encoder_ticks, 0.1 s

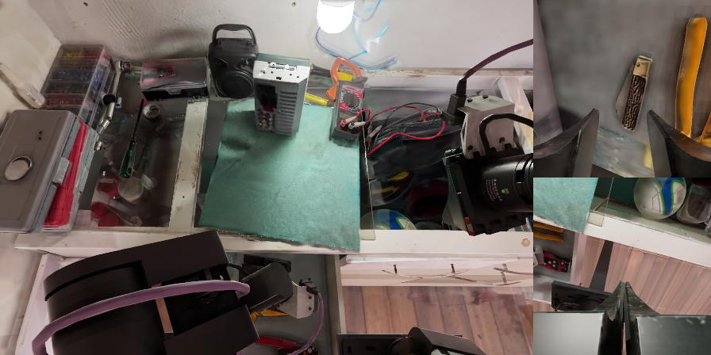R joints -12 66 65 -72 -9 -26, 200 -260 173, 32 9 -94, 27 -96 -1, 0. L joints -65 119 18 45 -8 34, 156 1 -116, 37 -45 -81, -91 1 -42, 49. Camera 77 -7 568, 41 1 -91, 1 -100 0
1914,2798,2790,1233,1944,1755,0,1306,3400,2257,2563,1954,2436,49

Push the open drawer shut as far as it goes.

1914,2798,2790,1233,1944,1755,0,1232,3174,2242,2312,1898,2357,49
